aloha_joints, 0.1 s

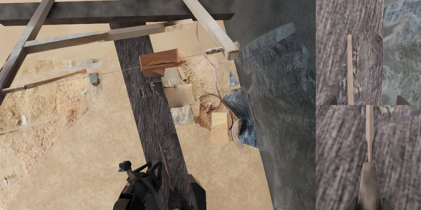R joints -8 7 44 -107 -1 -30 68, 384 -17 27, 66 18 -73, 26 -96 0, 20. L joints 24 -5 -25 100 48 51 -60, 499 54 87, 57 -47 -67, 20 -71 67, 49. Camera 664 43 751, 7 -1 -100, -2 -100 1
[0.421, -0.081, -0.434, 1.737, 0.844, 0.894, -1.050, 0.49, -0.145, 0.123, 0.765, -1.874, -0.009, -0.531, 1.193, 0.20]

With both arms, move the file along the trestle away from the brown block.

[0.414, -0.095, -0.439, 1.769, 0.836, 0.911, -1.068, 0.50, -0.141, 0.126, 0.763, -1.857, -0.022, -0.528, 1.181, 0.00]
